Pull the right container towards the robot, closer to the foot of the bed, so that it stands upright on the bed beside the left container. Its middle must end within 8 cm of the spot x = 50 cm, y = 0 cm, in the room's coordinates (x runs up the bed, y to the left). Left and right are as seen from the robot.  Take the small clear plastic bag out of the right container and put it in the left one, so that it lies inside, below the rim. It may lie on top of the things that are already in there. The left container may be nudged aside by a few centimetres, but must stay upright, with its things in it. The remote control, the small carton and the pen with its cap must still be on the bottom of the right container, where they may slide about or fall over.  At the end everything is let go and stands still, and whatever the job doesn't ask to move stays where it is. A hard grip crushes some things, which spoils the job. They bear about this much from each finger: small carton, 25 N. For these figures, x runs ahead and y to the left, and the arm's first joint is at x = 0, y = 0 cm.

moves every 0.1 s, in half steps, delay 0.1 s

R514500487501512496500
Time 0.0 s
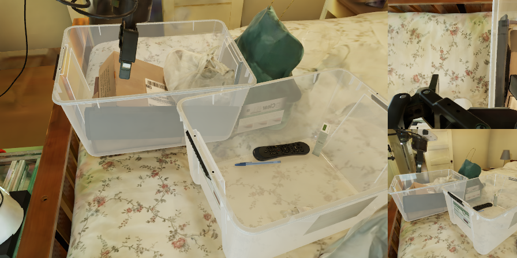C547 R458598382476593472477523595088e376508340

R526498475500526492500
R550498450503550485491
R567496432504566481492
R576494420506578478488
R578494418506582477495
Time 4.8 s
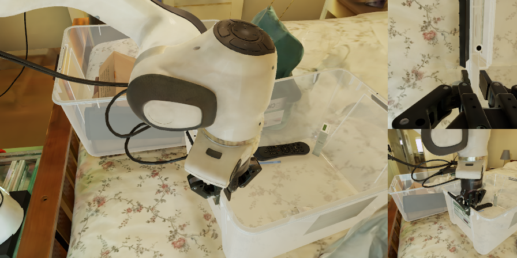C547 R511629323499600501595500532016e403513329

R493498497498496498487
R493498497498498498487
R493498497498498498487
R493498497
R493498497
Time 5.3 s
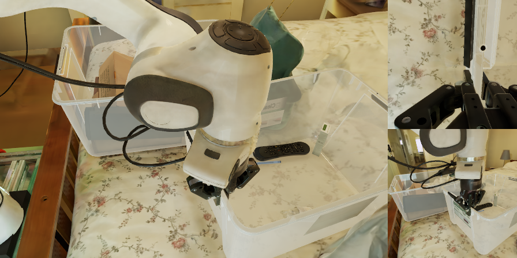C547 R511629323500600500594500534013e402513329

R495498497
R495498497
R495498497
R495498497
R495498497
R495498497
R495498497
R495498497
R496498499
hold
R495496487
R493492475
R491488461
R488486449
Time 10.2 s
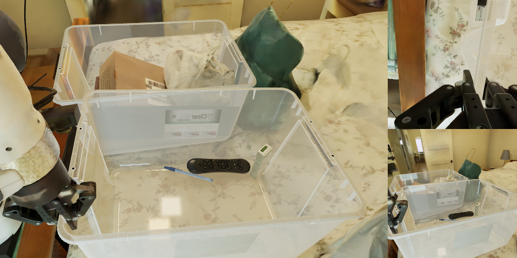C547 R445619304500600500597500523013e336518343

R476494501500494502490
R476494501500494502490
R482494499500494502490
R486494501502494502490
R490494502502492502490
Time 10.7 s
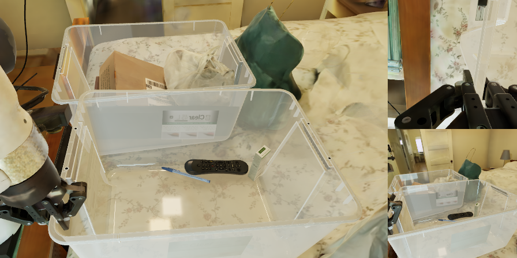C547 R442619304501600499598499522013e332520344

R494494501501492504490
R496494501501492504490
R496494501501492504490
R496494501501492504490
R496494501501492504490
R496494501501492504490
R498494500500494502523
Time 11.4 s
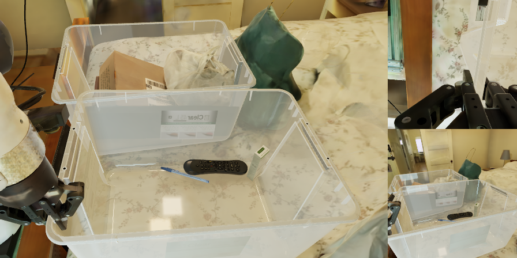C547 R441619304501600499597499522013e331521345

R500496502500494502523
R500496502500496502523
R506494499500500500514
R512492498500502498505
R512492498
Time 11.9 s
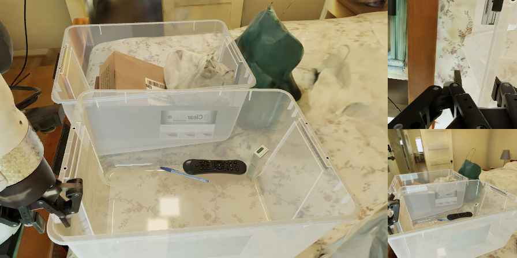C547 R440619305499600500597501526037e331521345

R512492498
R510494498
R508498499
R506500501
R504502501
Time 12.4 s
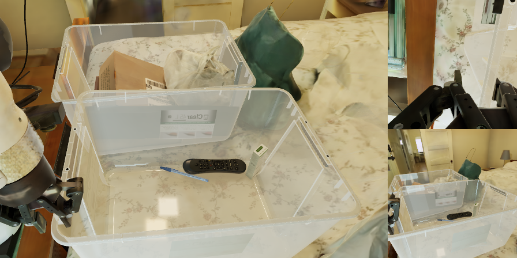C547 R441618304500600499597500526036e331521345

R504502501
R504484501500500500505
R504464501500500500505
R517424503500498500514
R526392507500494502510
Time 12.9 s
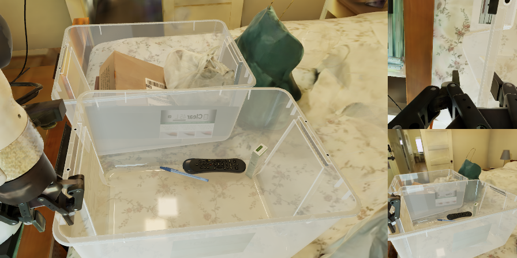C547 R442615304500600500597500525042e332521345

R573410519500476502511
R615442529500458502500
R650482539501444506507
R670510539500440510500
R686528534500438508507
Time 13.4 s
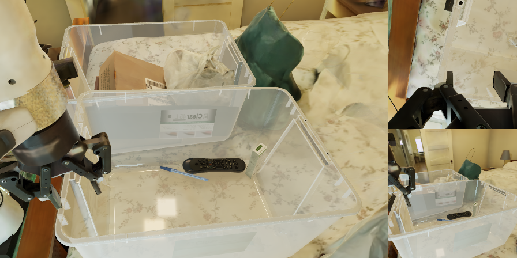C547 R457601308503600498590498543057e341516341

R691536531500438508500
R684554528499434506507
R680566527497430507505
R661594524497428505500
R646614521496428503500
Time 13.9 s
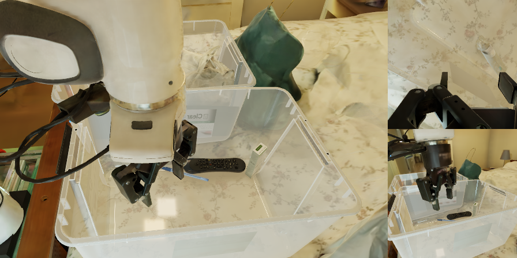C547 R488609315500600498565502576067e373508332

R621636514494430503500
R599650508494432501500
R580650503494438501500
R567644501494442499500
R552628496494450499500
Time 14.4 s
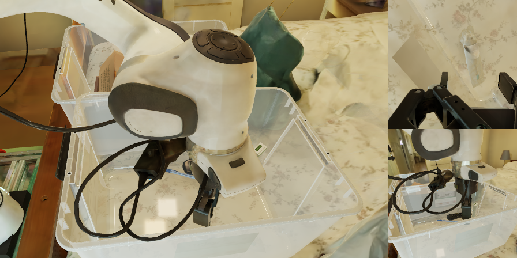C547 R507634320499600498529502596067e401513330

R546610493494456499500
R539572489493468497500
R532544486493476497500
R525518483493484495500
R519502482493488495500
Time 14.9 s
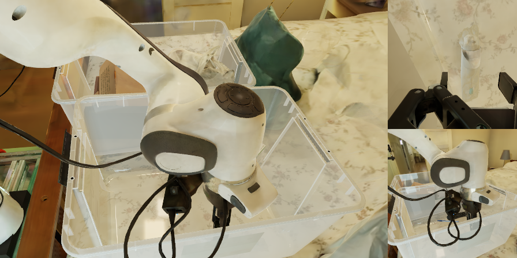C547 R512653321498600498510503600067e415519328

R515494481493492495500
R513492481493492495500
R511492482493492495500
R511492482493494495500
R509494484495496497500
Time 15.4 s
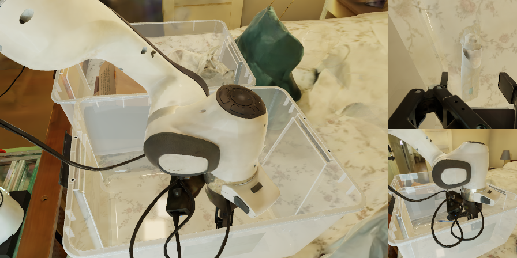C547 R513653321499600496507504600067e416520328

R508494486495496497500
R508494486495496497500
R508496486
R504496489
R502498489
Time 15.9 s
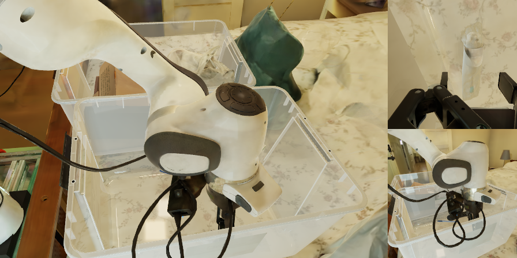C547 R514653320500600495505505600067e416520328

R500498492
R499498494
R497500496
hold
hold
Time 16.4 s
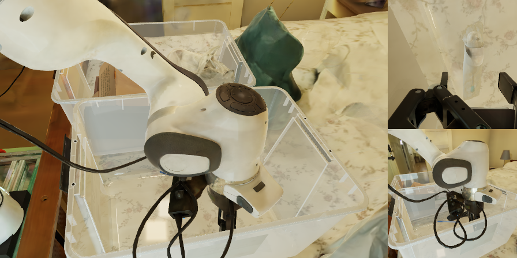C547 R515653319501600494505506600067e417520328

hold
R496522503502498500500
R498542509504496501500
R497580515509492502500
R496612521511488502500
R496624523513490502500
R497626525511494502500
R496612523511498502500
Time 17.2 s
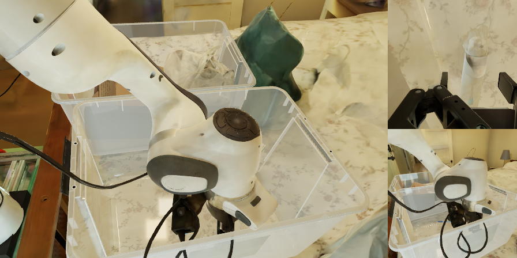C547 R515664319502600495498505600066e423524328

R500500500500500500500
R500500500
R487492498
R487492498
R488492500
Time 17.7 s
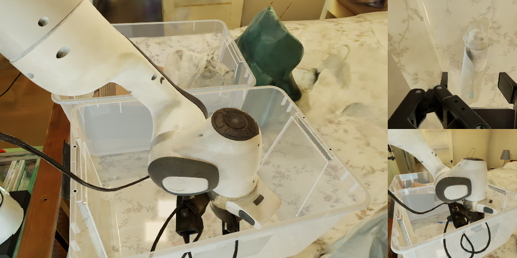C547 R518664319505600495497505600066e423525328

R482500512491500508500
R476506525480498512500
R473524532478500512500
R475542539481502510500
R480562532489504508500
R485574517495506507500
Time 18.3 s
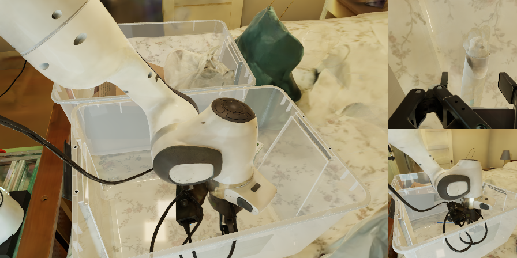C547 R516667321502599485493515599066e425526332

R493576505499506504500
R502574502
R505560507
R506548511
R507530517500504500460
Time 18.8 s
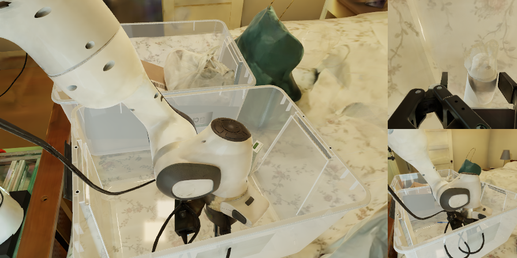C547 R513679319499598483493517598066e431531333

R506516519500504498460
R506508519502506498460
R502504520502506498460
R502504520502506500460
R500504520502506500465
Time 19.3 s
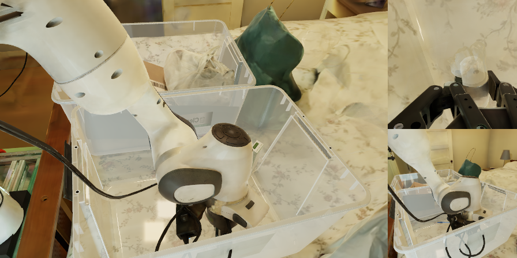C547 R514681319500598482493518598034e433533333

R500504520502504500469
R499504518502502500469
R498504513500502502469
R499504506
hold
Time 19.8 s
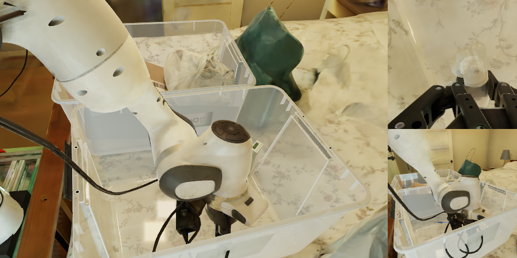C547 R514681322500599483496517598032e433533333

hold
R498502498
R496502499
R496502499
R496502499
R496502499
R496502499
R496502499
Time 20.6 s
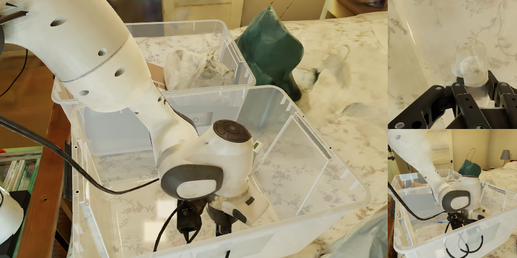C547 R515681322500598483496517598032e433533333

R496502499
R496502499
R496502499
R496502499
R496484501
R495466505
R492424514
R492382522
R490338534
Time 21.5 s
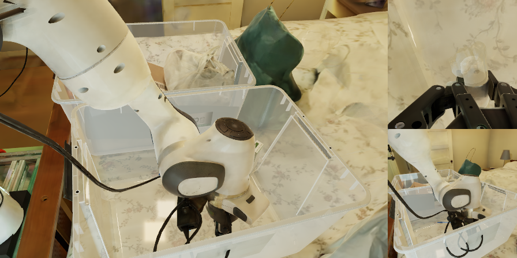C547 R514679322497598482495518598032e431532334

R484310542503500493490
R473298550503500493490
R461300554503500495490
R456306555506482497490
R456312555508464499490
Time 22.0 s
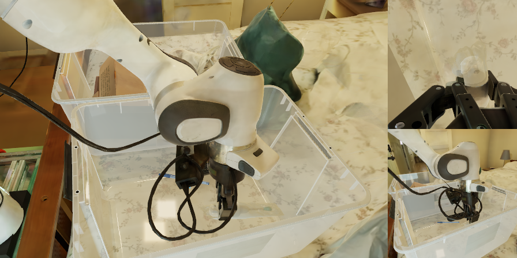C547 R513649329498598481495519598032e415520334

R454320558508446500490
R454324560511436502490
R447336577511428504490
R444344592511424504490
R440366613511422504490
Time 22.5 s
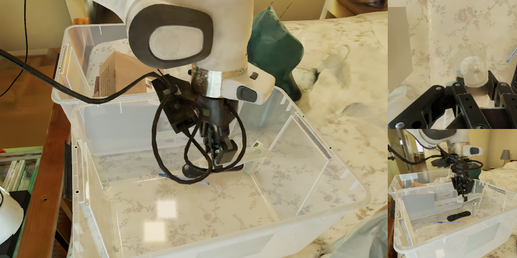C547 R507618340500599483462515591032e396511335

R437384628511420504490
R432414643511420504490
R429436650511422504490
R426460655511426504490
R425474653511430504490
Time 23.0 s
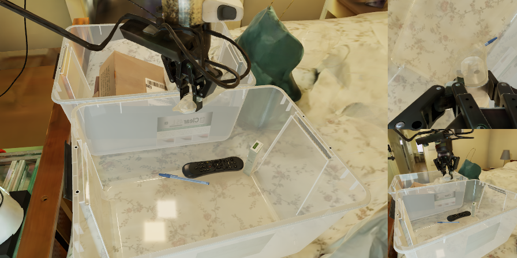C547 R495602365502599487423509563032e383509336

R423484653511432504490
R423486651511432504490
R422486649511432504490
R424486649511432504490
R427494650511430504490
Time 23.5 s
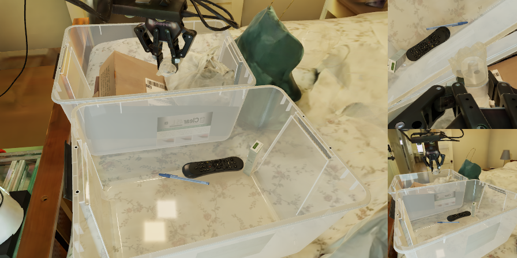C547 R481601394501600491403504526032e380509339

R431502652511428506490
R442532647511436506490
R452560642511444506490
R469586618513462504490
R482600599513476502490
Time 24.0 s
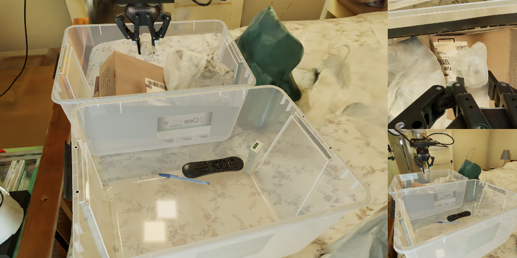C547 R466607419500600493401499487032e383509343

R495592572512488500490
R501580551509492496490
R506552533509496494490
R507530525507498493490
R508508519506500491490
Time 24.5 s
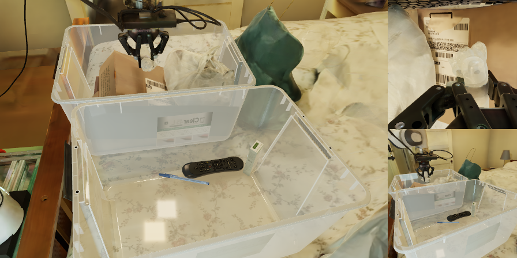C547 R463625429496600494402495480032e392512349

R507496517506500491490
R507490515508500490490
R509488515508500490490
R509490515508500490490
R509490513506500491490
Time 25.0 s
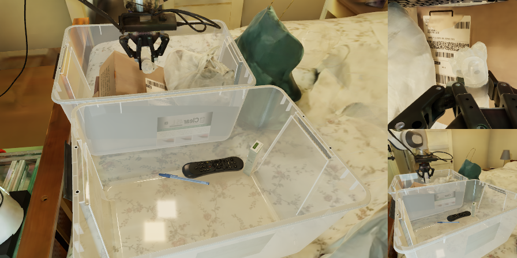C547 R463626430496600495402496480032e393512350

R503490507505500493490
R500490502503500495490
R500492498
R501494494
R501496494
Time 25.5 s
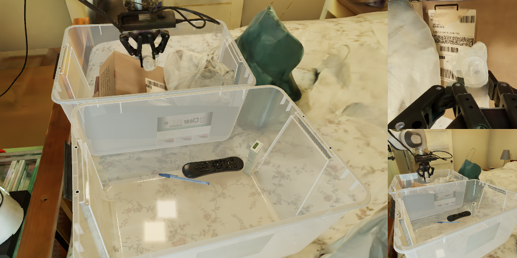C547 R464625432500600497402499480032e392512350

hold
hold
hold
hold
R499502504
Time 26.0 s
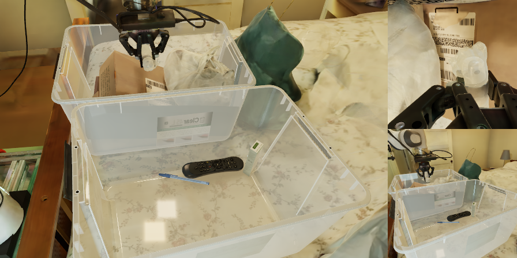C547 R464625431500600497402500480032e392512349

R499502504
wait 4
R504520499
R508540499500502500490
R511566496500504500490
R515584495500506500490
R513586495
R512582498
R508564500
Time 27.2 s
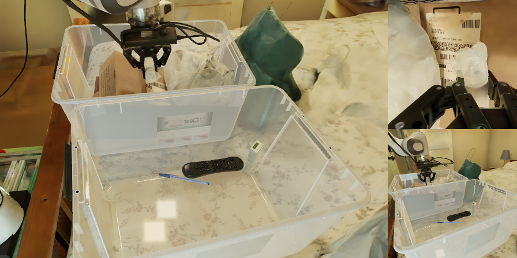C547 R465636430500600498402499482032e396514351

R506548501
R506526501
R506514501
R504508499
R504506499
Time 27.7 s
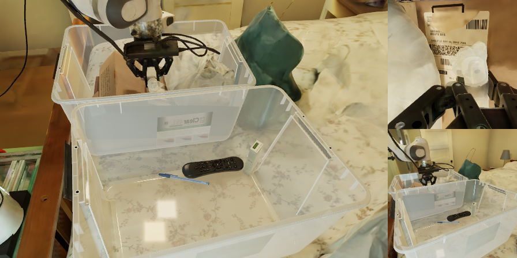C547 R466643430499600499402499483031e400516354

R504506499
R504506499
R502506500
R500506500
R500504500
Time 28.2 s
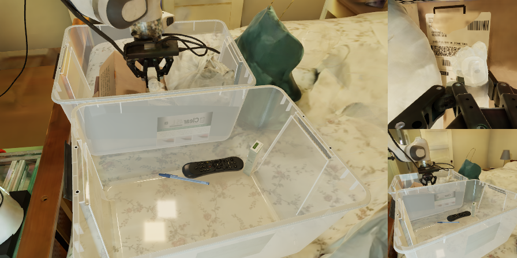C547 R466643430500600498401500483031e400516354

hold
hold
R498500502500500502519
R498500502500500502519
R500498502500500502519
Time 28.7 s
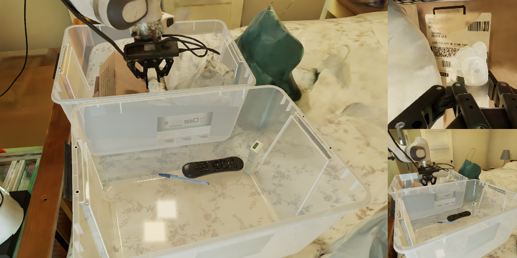C547 R466644430500600497401500483035e401516354

R500498502500500500512
R500494502
R500494502
R502494502
R502496500
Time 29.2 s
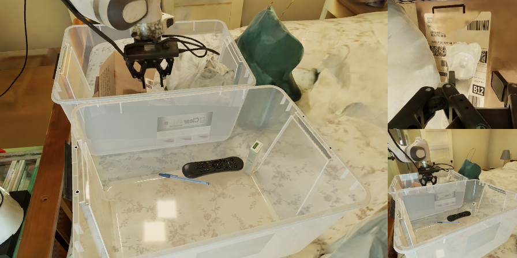C547 R466644430500600498401500483050e401516354

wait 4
R498478498
R498456498
R495412497
R489374494
R480348492500500502513
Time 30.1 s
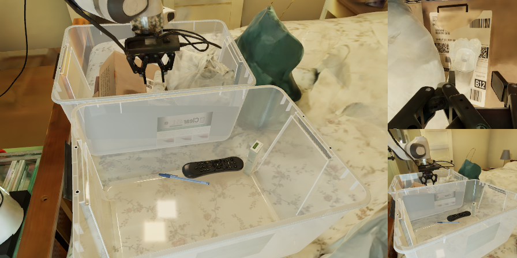C547 R467638431501600497401500483050e399515353

R471336489500498502513
R467354488501496504515
R467378488501496504506
R474416491501496506507
R478444494503496506500
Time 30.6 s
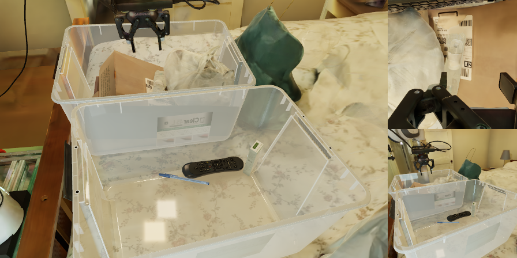C547 R465612430502600497401502485068e387510347

R485470497503496506500
R487486498501496506500
R489494498501496506500
R489496498501496506500
R490496500501496506500
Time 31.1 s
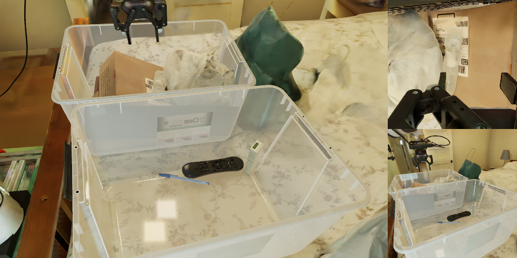C547 R464607430502600497401502485071e384510345

R490496500503496506500
R492496500503496506500
R496496499
R498496498
R500496498
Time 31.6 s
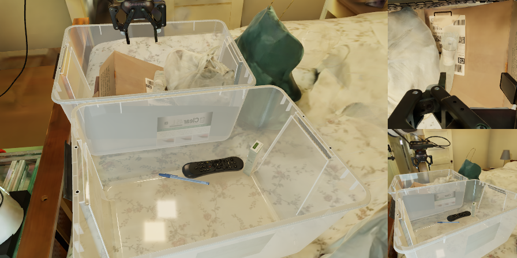C547 R463607430500600498401499483071e384510345

hold
hold
hold
hold
hold
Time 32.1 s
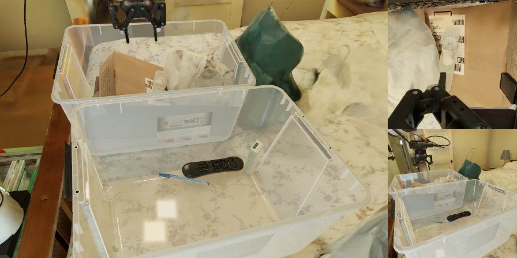C547 R462606430500600498401499483071e384510345

hold
hold
hold
hold
hold
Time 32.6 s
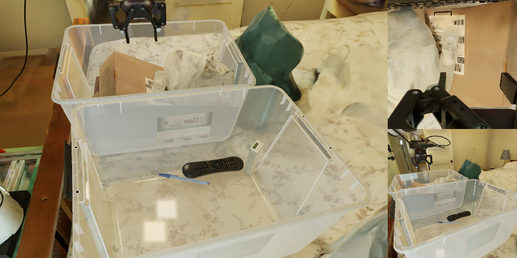C547 R462606429500600498401499483071e384510345

hold
hold
hold
hold
hold
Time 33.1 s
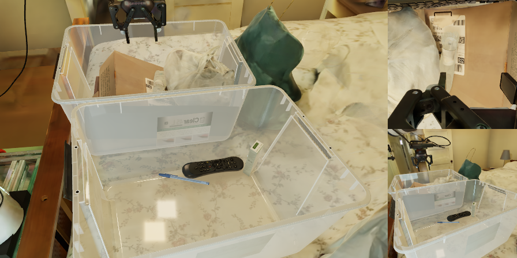C547 R463606429500600498401499483071e384510345

done
